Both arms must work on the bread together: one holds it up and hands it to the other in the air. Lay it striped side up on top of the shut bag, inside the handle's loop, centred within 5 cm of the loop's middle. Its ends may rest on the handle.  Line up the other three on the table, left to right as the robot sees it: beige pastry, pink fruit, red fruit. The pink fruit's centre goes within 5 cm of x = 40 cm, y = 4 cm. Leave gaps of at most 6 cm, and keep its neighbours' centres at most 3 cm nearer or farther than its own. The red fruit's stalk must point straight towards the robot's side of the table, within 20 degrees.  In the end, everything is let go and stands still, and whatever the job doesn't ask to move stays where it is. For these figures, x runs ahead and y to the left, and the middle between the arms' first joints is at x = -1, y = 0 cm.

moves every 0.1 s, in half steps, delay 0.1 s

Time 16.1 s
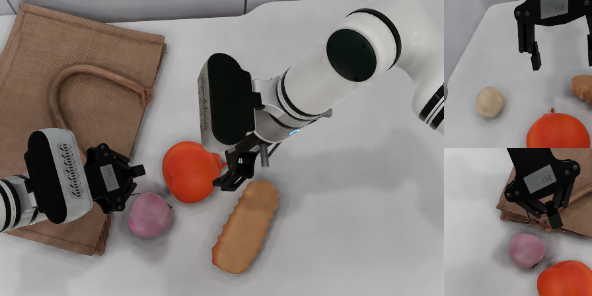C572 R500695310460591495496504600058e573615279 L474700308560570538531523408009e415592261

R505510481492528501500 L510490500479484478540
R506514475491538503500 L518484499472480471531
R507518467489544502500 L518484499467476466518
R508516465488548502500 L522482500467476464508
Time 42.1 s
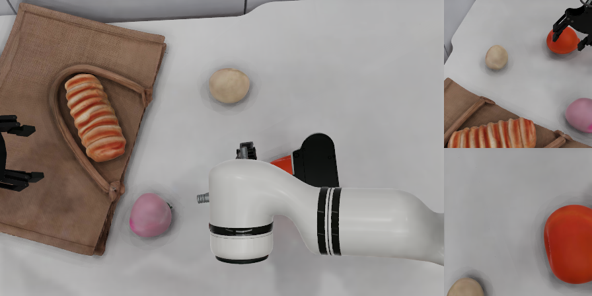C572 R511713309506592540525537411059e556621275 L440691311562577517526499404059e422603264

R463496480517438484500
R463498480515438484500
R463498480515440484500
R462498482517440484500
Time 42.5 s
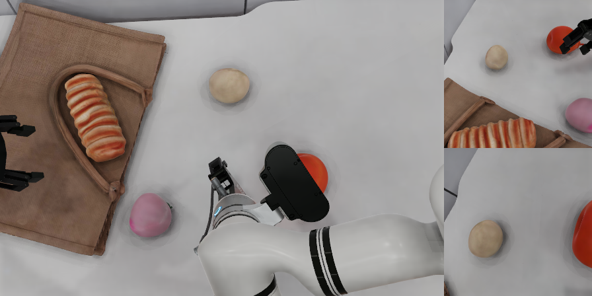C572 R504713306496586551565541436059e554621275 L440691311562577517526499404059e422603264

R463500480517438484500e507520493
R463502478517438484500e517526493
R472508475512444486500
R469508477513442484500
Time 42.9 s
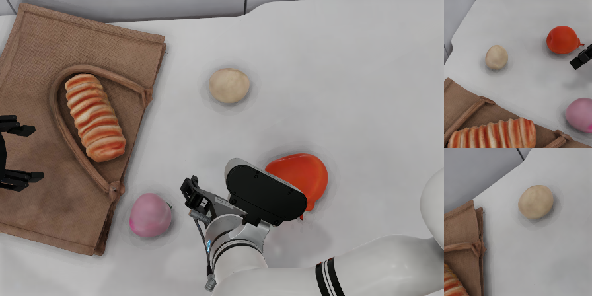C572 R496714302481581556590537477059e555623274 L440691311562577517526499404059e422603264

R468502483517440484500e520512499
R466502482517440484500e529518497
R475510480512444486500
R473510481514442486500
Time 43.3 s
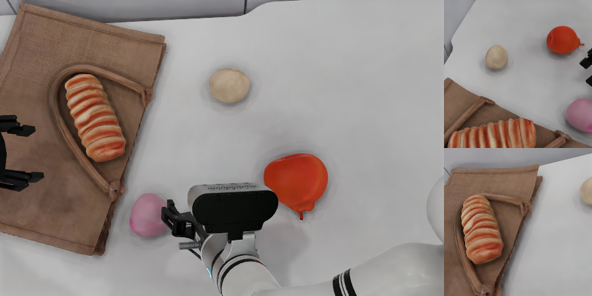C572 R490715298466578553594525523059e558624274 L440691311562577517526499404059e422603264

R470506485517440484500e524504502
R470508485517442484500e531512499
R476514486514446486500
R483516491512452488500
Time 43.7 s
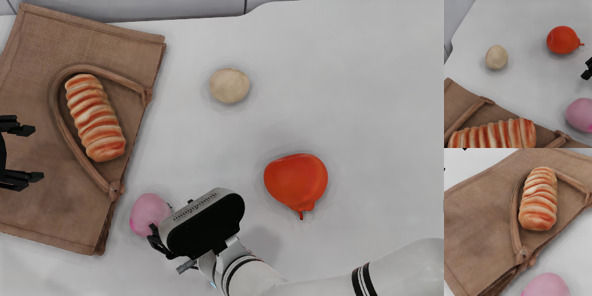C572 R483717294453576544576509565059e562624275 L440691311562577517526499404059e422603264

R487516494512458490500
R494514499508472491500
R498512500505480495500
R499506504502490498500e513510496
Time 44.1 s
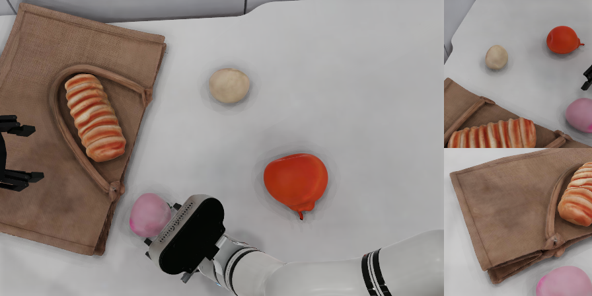C572 R480719292448577537558500582059e565624275 L440691311562577517526499404059e422603264

R503502505e511508496
hold
hold
hold
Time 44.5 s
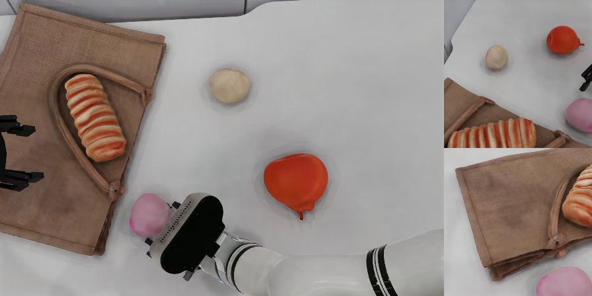C572 R481720293448577537557500582059e566625275 L440691311562577517526499404059e422603264

hold
R495502503
R491502507
R487502508
R485502508e504524486
R485502508e509530483
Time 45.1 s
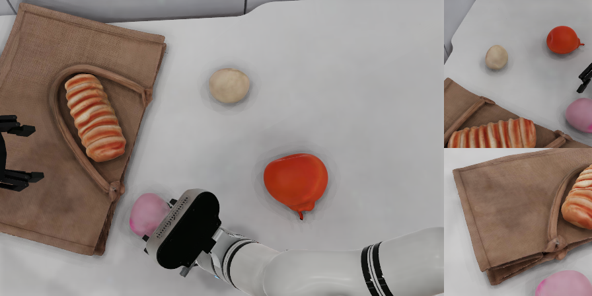C572 R478720295447577537556499583059e565626274 L440691311562577517526499404059e422603264

R491508507
R489506506
R489502506
R489504504e503526484
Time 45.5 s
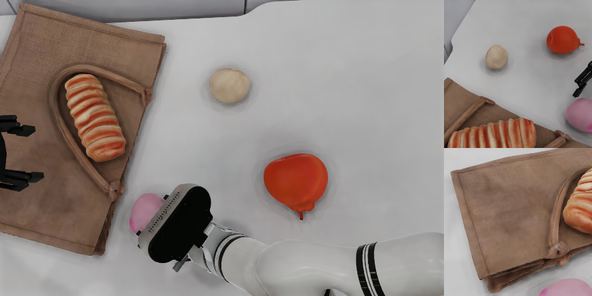C572 R477721296448577537558500582059e565630272 L440691311562577517526499404059e422603264

R491510505e507534479
R498518502
R495516503
R491514503
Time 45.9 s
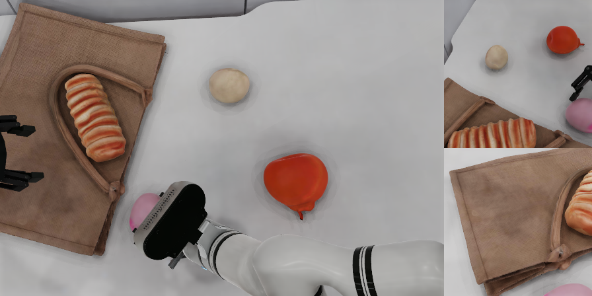C572 R475723297448577537557500582059e566634269 L440691311562577517526499404059e422603264

R494512501e499522484
R496506499e502520486
R500506498
hold
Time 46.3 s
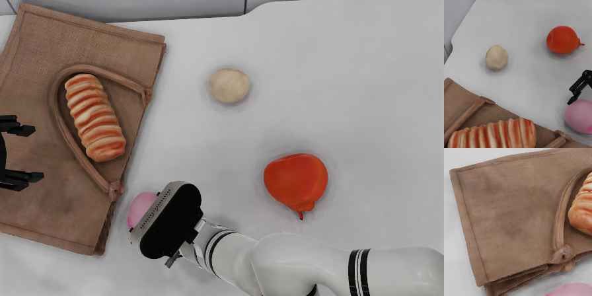C572 R474725297447577537557500582059e565636268 L440691311562577517526499404059e422603264

hold
hold
hold
R500500500500500498460
R500502500500500500460
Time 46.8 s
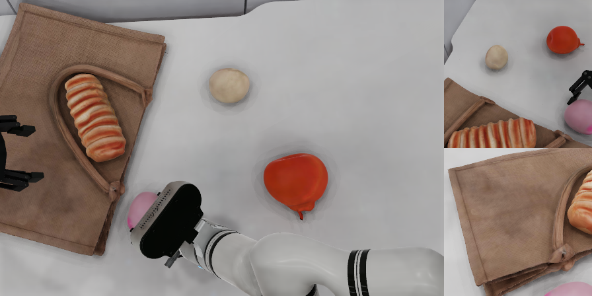C572 R474725297448577537557500582052e565636267 L440691311562577517526499404059e422603264

R500500500502500500460
R500502500500500500460
R500502498500500500460
Re503510492
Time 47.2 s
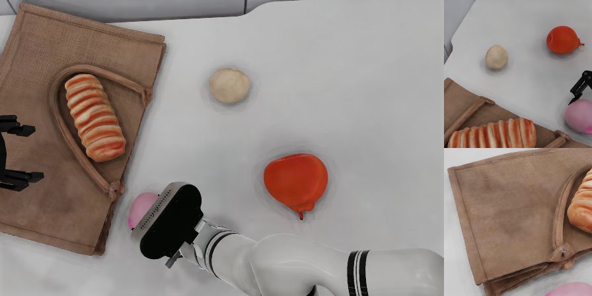C572 R474725298448577537557500582052e565636267 L440691311562577517526499404059e422603264

Re505510493
hold
hold
R506482503
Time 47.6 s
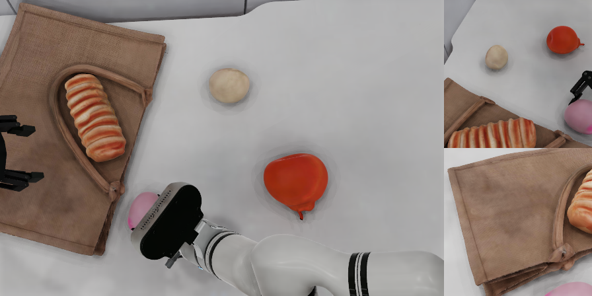C572 R474725297448577537557500582052e566636267 L440691311562577517526499404059e422603264

R511464508
R545460534
R577468551
R601488565e586474508
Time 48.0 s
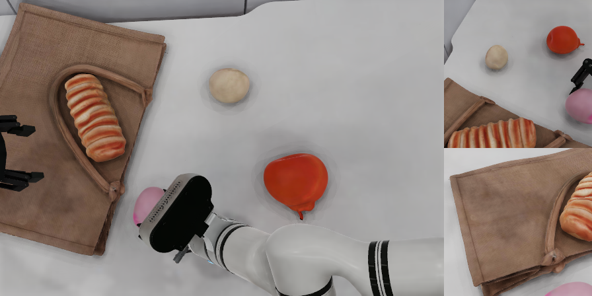C572 R482719301447577536557500582052e573632270 L440691311562577517526499404059e422603264

R605500566e584478497
R585518552
R562528540
R531530519
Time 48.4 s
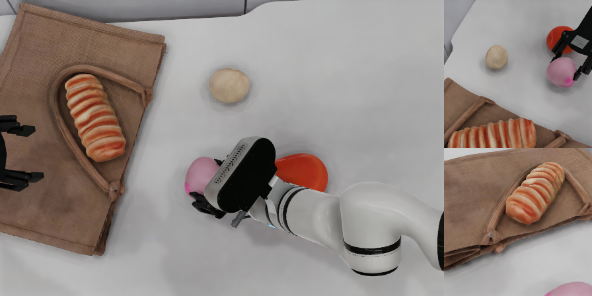C572 R498721311447577537557500582052e584629270 L440691311562577517526499404059e422603264

R513526510
R502514502
R498504500e502512490
Re503510492
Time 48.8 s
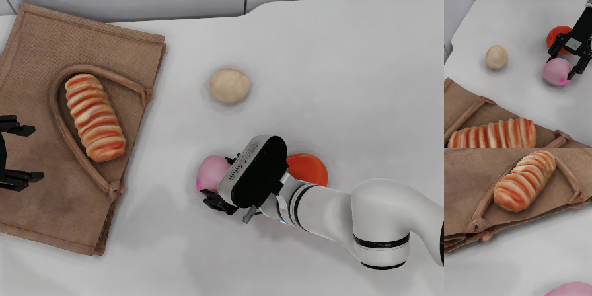C572 R499724312448577537557499582052e585630269 L440691311562577517526499404059e422603264

hold
hold
hold
hold
hold
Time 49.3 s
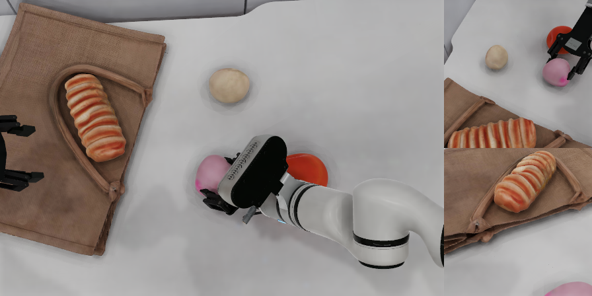C572 R500725312448577537557500582052e585631268 L440691311562577517526499404059e422603264

hold
R500502500500500500514
R500502500500500500508
R505504497500500500507
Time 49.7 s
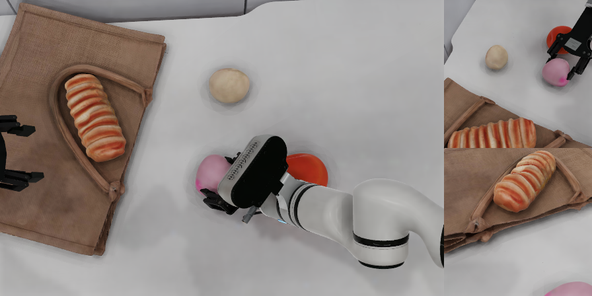C572 R500725312448577537557500582057e586631268 L440691311562577517526499404059e422603264

R509504493
R512500490
R514494490
R511478494
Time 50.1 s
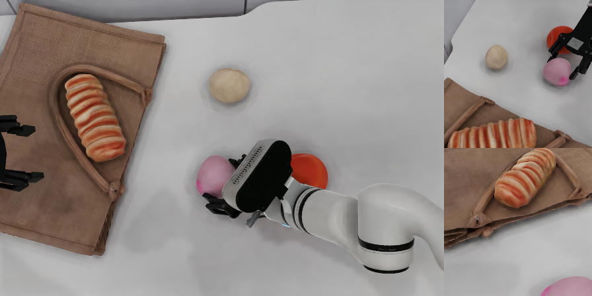C572 R502725310448577537557500582058e588631267 L440691311562577517526499404059e422603264

R506462499e522490500
R504446515e519476509
R506440523498504500500
R516454563502514498500
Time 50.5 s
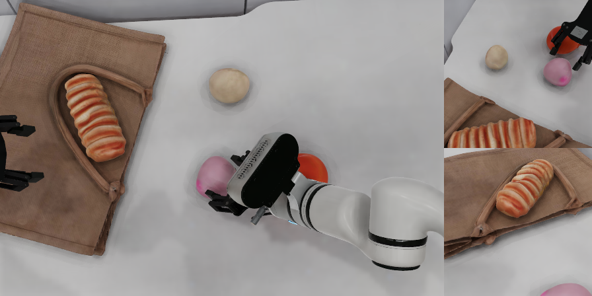C572 R503716312448577537558501581058e590627269 L440691311562577517526499404059e422603264

R520472592502520500500
R529500608500526498500
R526510616502528498500
R519522594502524500500
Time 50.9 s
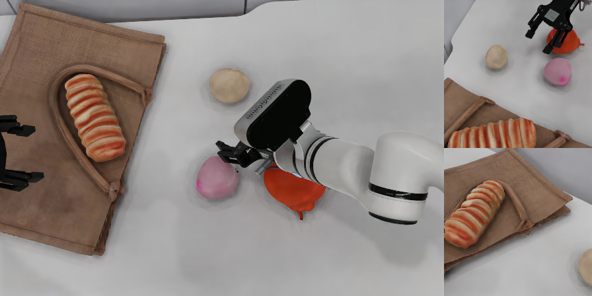C572 R508714333456577546572500569058e586623273 L440691311562577517526499404059e422603264

R514526577502520500500
R506528548502514500500
R500526526502510500500e469528491
R497516508
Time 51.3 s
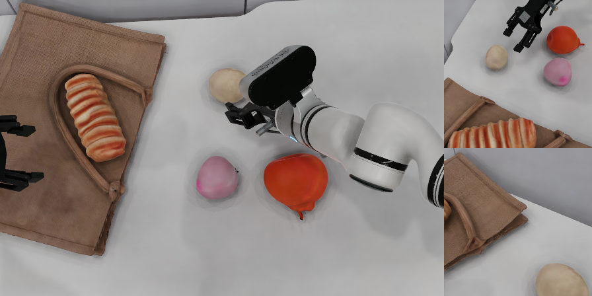C572 R510719344461576551579499561058e578625274 L440691311562577517526499404059e422603264

R500508500
hold
hold
hold
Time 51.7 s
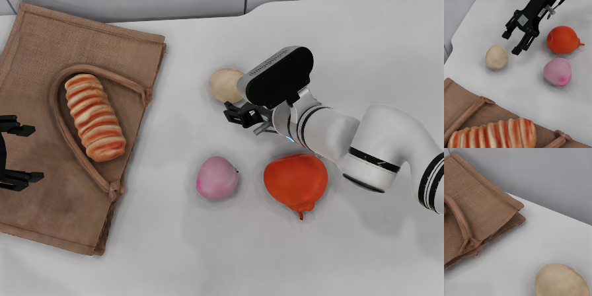C572 R511720344462577551580500560058e576627273 L440691311562577517526499404059e422603264

hold
R495502503
R491502509
R488500512
R488500512
R488500512
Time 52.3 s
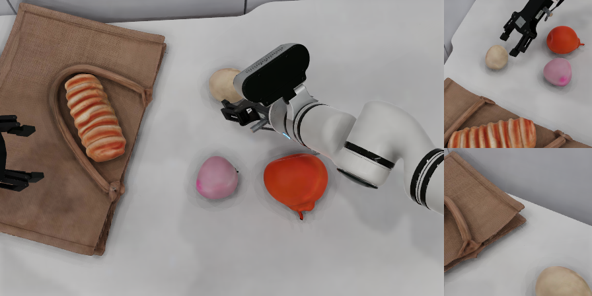C572 R509721346462577551580500560058e573627273 L440691311562577517526499404059e422603264

R488500512
R488500514
R488502512e481512493
R490504511e481516491
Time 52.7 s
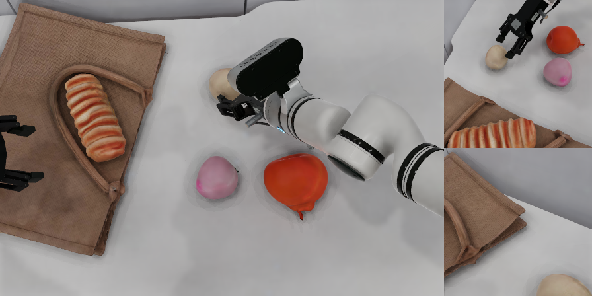C572 R507721348462576552579499561058e569627273 L440691311562577517526499404059e422603264

R495514503
R499516504
R495514505
R495514505
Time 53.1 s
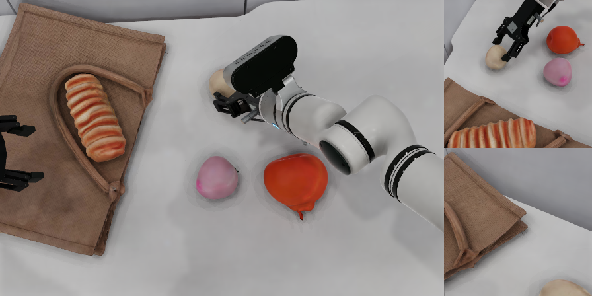C572 R506724350462577552579499561058e565630271 L440691311562577517526499404059e422603264

R493514503
R496510501
R496504499
hold
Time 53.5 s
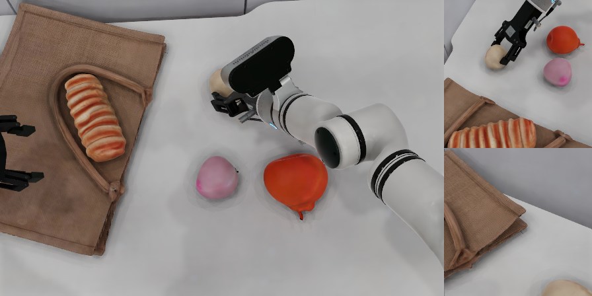C572 R506726350462577552580499560058e561632270 L440691311562577517526499404059e422603264

hold
hold
hold
R500500500500500500460
R500500500500500500460
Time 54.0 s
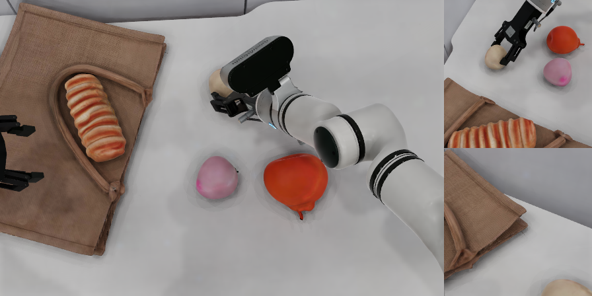C572 R505725350462577551580499560050e560632270 L440691311562577517526499404059e422603264

R500502500500500500460
R500502500500500500460
R500502498500500500460
hold
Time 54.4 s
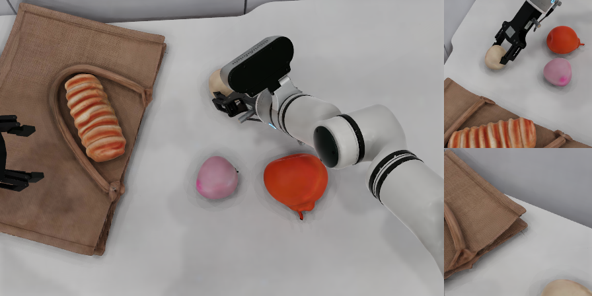C572 R505726350462577551580500560050e560632269 L440691311562577517526499404059e422603264

hold
hold
hold
R500484498
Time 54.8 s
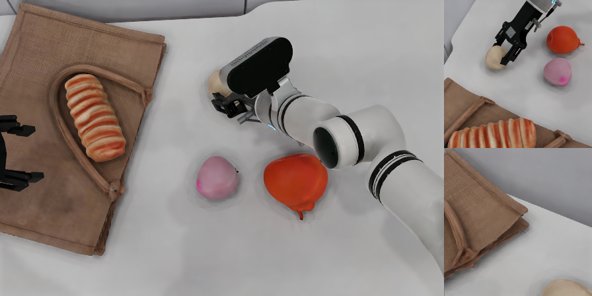C572 R505726350461577551580499561050e562631270 L440691311562577517526499404059e422603264

R497466493
R477456470502484498490
R456454446504474499490
R444470422502464498490
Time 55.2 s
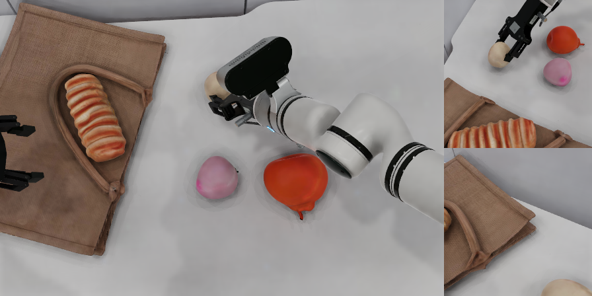C572 R501719344458577549577500564050e568626274 L440691311562577517526499404059e422603264

R440484409502456498490
R438494405500458500490e519506497
R436498405500456502490e509514493
R444514408496466501490
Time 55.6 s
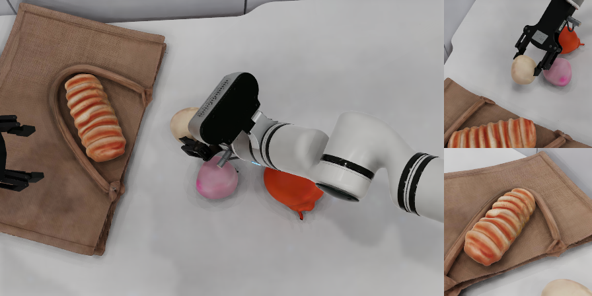C572 R489717325446577534551498586050e572624275 L440691311562577517526499404059e422603264

R448520419496472501490
R459526439498480500490
R472532461e483540477
R485530481e490540476
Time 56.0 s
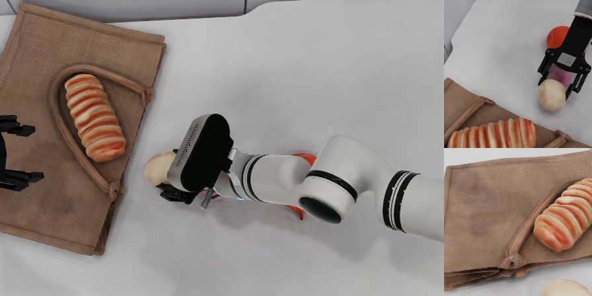C572 R481722313442577526539498592050e570628273 L440691311562577517526499404059e422603264

R494530485
R499518496
R498504498
hold
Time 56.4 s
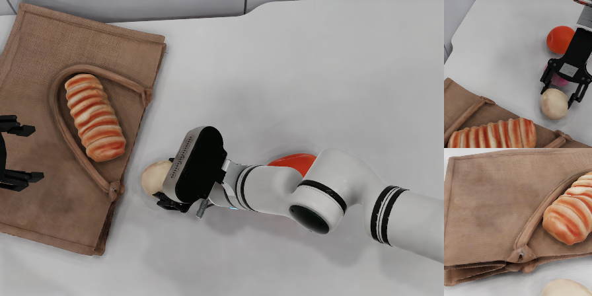C572 R480726312442577525539499592050e568632270 L440691311562577517526499404059e422603264

hold
hold
hold
R500500498500500500514
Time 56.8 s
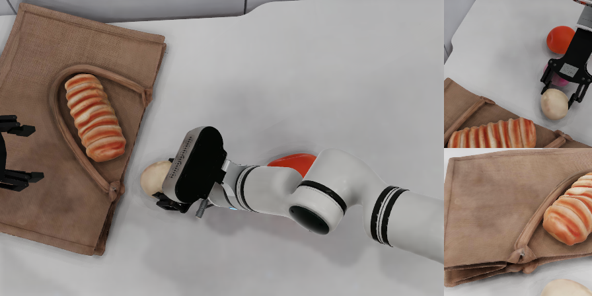C572 R480726312442577525539499592049e568632270 L440691311562577517526499404059e422603264

R500500498500500500510
R500480500500498500508
R500460502
R520434503
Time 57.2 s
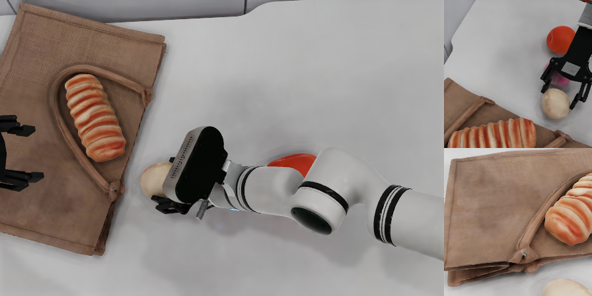C572 R480722311442577525539500592058e572629272 L440691311562577517526499404059e422603264

R543418499
R581424501e603458502
R612442498e618458487
R632462497
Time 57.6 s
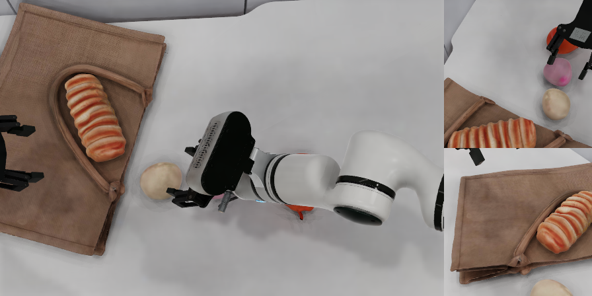C572 R494708310441577524538500593058e587620272 L440691311562577517526499404059e422603264

R634468497
R636474500
R635478502
R635482502500506500500
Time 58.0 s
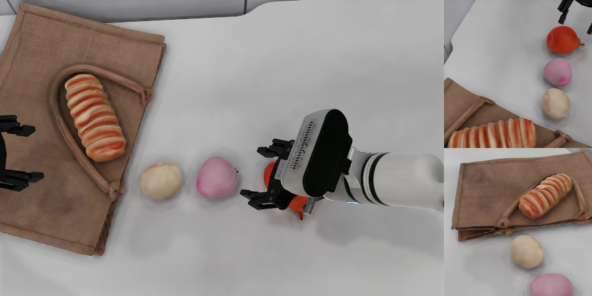C572 R520702308441577524536499593058e608612265 L440691311562577517526499404059e422603264

R634484497498508500500
R621490491496506499500
R603494490
R576496494496504499500
